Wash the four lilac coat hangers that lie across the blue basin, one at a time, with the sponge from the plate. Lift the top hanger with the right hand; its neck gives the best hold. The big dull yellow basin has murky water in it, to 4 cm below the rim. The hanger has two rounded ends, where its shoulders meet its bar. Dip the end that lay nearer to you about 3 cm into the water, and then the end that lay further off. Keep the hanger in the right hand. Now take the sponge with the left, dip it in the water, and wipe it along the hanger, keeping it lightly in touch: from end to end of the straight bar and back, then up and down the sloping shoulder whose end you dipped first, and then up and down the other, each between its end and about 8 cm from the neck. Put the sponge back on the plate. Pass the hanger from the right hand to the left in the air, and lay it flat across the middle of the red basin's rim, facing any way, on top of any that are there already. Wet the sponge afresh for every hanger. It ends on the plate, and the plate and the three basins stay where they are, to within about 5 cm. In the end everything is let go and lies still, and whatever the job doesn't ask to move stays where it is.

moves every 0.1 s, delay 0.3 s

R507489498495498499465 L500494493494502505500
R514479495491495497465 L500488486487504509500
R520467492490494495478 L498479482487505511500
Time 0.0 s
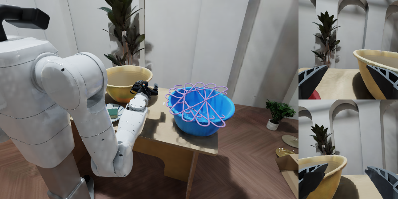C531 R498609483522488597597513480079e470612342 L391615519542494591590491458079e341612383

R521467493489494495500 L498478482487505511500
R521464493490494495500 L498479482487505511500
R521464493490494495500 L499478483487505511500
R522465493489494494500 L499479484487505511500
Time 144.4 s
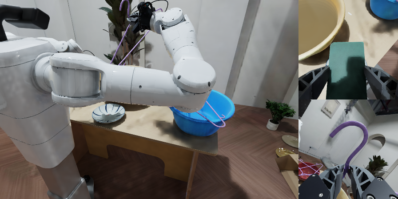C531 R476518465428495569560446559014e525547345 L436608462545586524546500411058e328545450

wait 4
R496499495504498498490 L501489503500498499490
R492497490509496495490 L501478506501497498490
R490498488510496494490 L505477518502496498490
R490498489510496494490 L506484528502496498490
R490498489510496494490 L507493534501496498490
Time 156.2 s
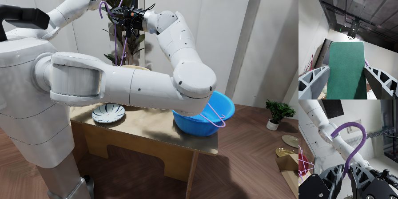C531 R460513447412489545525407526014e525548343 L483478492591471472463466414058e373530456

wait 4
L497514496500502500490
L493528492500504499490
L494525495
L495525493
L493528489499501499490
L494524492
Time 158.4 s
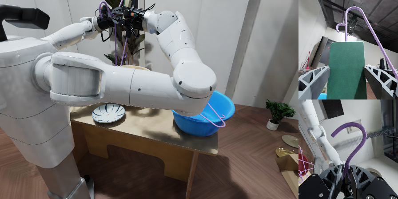C531 R460513447412489545525407526014e525548343 L474515481590469469459466415058e353556457

L495525492
L493529490501501499490
L495526492e494516494
L495526492e494517493
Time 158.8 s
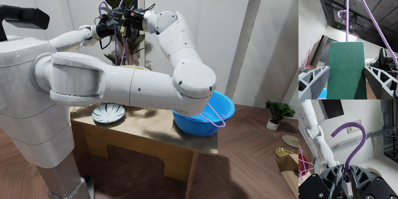C531 R460513447412489545525407526014e525548343 L472524478590469469459465416058e348561455

L493527490
L494523492
L494524492
L493529490500501500490
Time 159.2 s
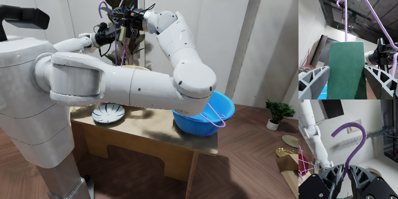C531 R460513447412489545525407527014e525548343 L469536475590469468458466416058e345567452

L495526492
L495525492
L493529490
L495526492
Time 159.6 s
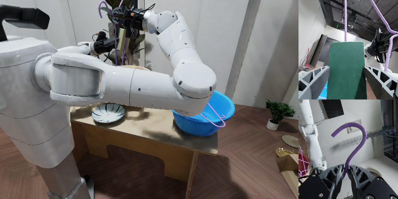C531 R460513447412489545525407527014e525548343 L467545472589469468458466416058e342570450

L495526491
L493529490499501500490
L494525492e497513492
L494525492e497513491
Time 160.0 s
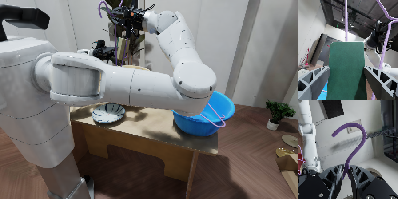C531 R460513447412489545525407527014e525548343 L465555469589469468458466416058e339574448

L492528491
L494523493
L493507488
L490493480500501499490
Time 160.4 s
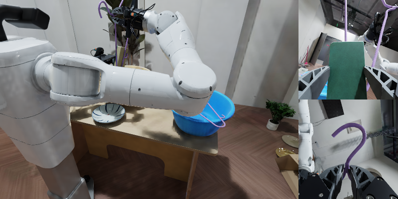C531 R460513447412489545525407527014e525548343 L462565466589469467457465417058e337578445

L488489474
L488488474
L493481483
L499474492
